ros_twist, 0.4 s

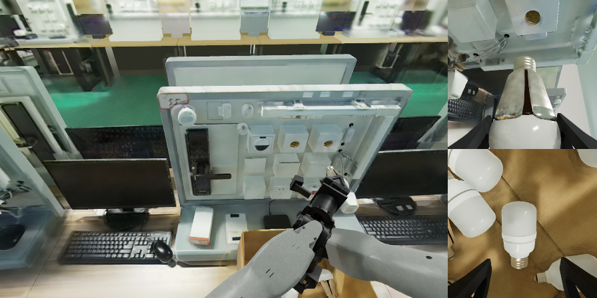R 469 -197 107, -19 21 -96, 60 80 5, 62. L 596 -267 476, 79 -61 -12, 1 -18 98, 59. Base. Camera 156 59 980, 77 1 -64, 1 -100 0

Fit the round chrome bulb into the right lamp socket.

right_twist: {linear: {x: -0.012, y: 0.009, z: -0.007}, angular: {x: 0.01, y: 0.02, z: 0.01}}
right_gripper: {position: 0.063}
left_twist: {linear: {x: 0.052, y: -0.103, z: 0.005}, angular: {x: 0.01, y: -0.03, z: 0.24}}
left_gripper: {position: 0.045}
cmd_vel: {linear: {x: 0.000, y: 0.000}, angular: {z: 0.000}}
